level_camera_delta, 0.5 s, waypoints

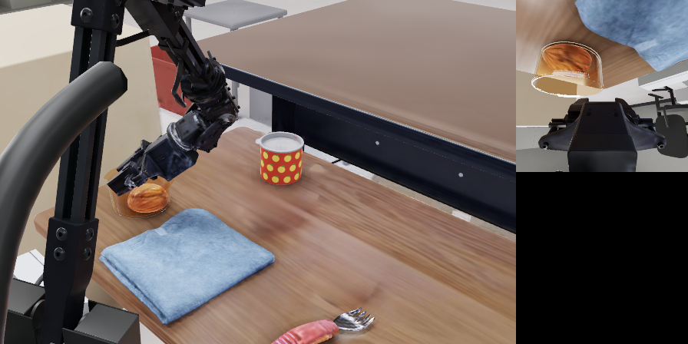R -171 351 600, -79 61 6, -8 -1 -100, 34. Camera 418, 0 50 87, 100 0 0

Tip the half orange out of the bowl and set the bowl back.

R502527501500500500484
